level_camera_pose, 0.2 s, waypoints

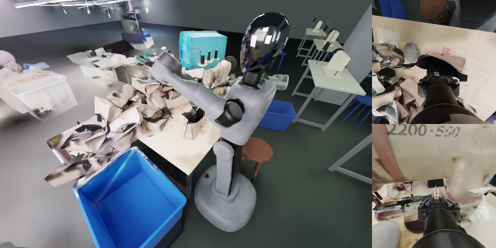R 367 775 1510, -56 50 66, 77 1 64, 19. L 75 738 956, 3 90 43, -34 42 -84, 19. Camera 928, 1 67 74, 100 -1 0
R592694628444550566577501564019 L519685489503590543466542416019

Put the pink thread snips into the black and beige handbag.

R592694627444550566577501564000 L524687492505589546462544419015
